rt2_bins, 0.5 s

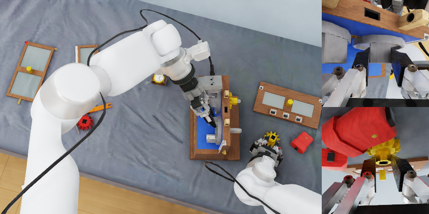R 529 -162 27, 68 -18 -71, 26 96 1, 20. L 491 25 161, -32 -60 -73, -82 -21 53, 26. Camera 85 59 1417, 31 9 -95, 27 -96 0

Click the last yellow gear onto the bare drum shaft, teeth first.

0 129 128 163 128 128 128 255 128 128 128 128 128 128 255
